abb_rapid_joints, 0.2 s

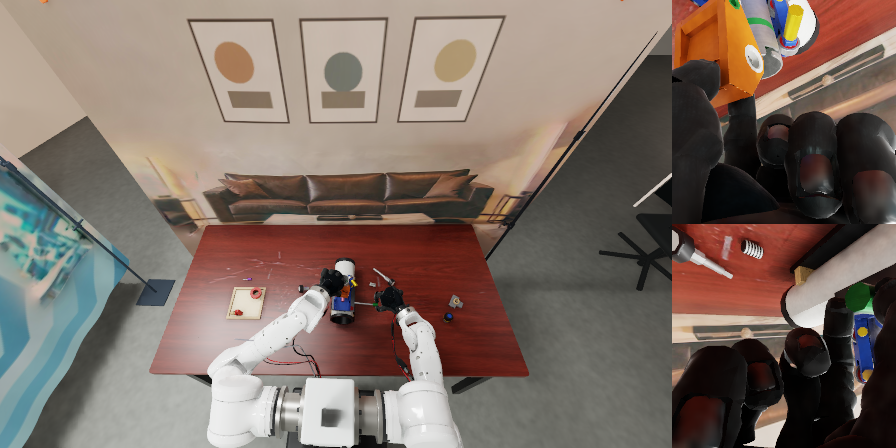R joints -104 -70 91 -107 -63 -21 10, 424 -161 142, -2 64 -77, -100 -2 0, 12, tips -47 -143 167, -21 -159 156, -30 -151 102, -14 -149 95, -2 -130 70. L joints 66 -62 -44 -125 76 20 -51, 432 -14 267, 12 -41 -91, 98 -11 17, 14, tips -18 142 198, -6 156 185, -1 133 118, 2 131 100, 14 126 83. Camera -71 -30 1282, 63 4 -77, 4 -100 -2
T_ROB_R: MoveAbsJ [-104.0,-70.4,91.2,-106.8,-63.1,-21.2,10.4], vmax, fine, tool0;
T_ROB_R: g_MoveTo 11.8;
T_ROB_R: Set_thumb [-47.0,-143.0,166.5];
T_ROB_R: Set_index [-20.9,-159.4,155.6];
T_ROB_R: Set_middle [-30.2,-150.7,101.8];
T_ROB_R: Set_ring [-13.8,-149.1,95.1];
T_ROB_R: Set_little [-2.5,-130.1,69.7];
T_ROB_L: MoveAbsJ [65.7,-61.9,-44.4,-125.1,75.9,19.8,-50.8], vmax, fine, tool0;
T_ROB_L: g_MoveTo 13.8;
T_ROB_L: Set_thumb [-17.7,142.3,197.7];
T_ROB_L: Set_index [-6.0,155.5,184.9];
T_ROB_L: Set_middle [-0.9,133.1,117.8];
T_ROB_L: Set_ring [2.3,131.3,99.7];
T_ROB_L: Set_little [14.2,125.9,83.2];

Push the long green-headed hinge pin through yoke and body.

T_ROB_R: MoveAbsJ [-103.7,-70.4,90.9,-106.9,-63.0,-21.3,10.7], vmax, fine, tool0;
T_ROB_R: g_MoveTo 3.0;
T_ROB_R: Set_thumb [-47.4,-143.2,166.4];
T_ROB_R: Set_index [-21.0,-159.6,155.7];
T_ROB_R: Set_little [-2.6,-130.1,69.5];
T_ROB_L: g_MoveTo 7.3;
T_ROB_L: Set_thumb [-18.1,142.4,197.8];
T_ROB_L: Set_index [-6.1,155.7,185.0];
T_ROB_L: Set_ring [2.2,131.4,99.6];
T_ROB_L: Set_little [14.3,125.8,83.4];
